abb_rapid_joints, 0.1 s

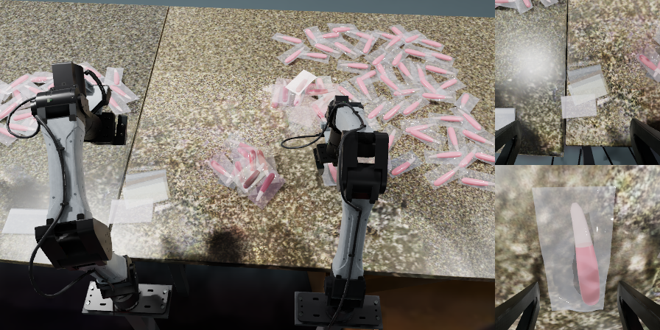R joints 0 123 93 -61 1 -10, 403 -266 30, -2 -1 -100, 16 -99 1, 70. L joints 14 78 98 -84 5 11, 278 312 305, 46 1 -89, 2 -100 0, 98. Camera -357 -56 1102, 58 3 -81, 5 -100 0
T_ROB_R: MoveAbsJ [-0.4,123.2,93.4,-61.0,0.8,-9.7], vmax, fine, tool0;
T_ROB_R: g_MoveTo 69.6;
T_ROB_L: MoveAbsJ [13.7,78.0,98.3,-83.6,5.4,11.1], vmax, fine, tool0;
T_ROB_L: g_MoveTo 98.2;

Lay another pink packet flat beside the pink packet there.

T_ROB_R: MoveAbsJ [1.0,120.8,102.0,-69.9,0.7,-3.4], vmax, fine, tool0;
T_ROB_R: g_MoveTo 90.4;
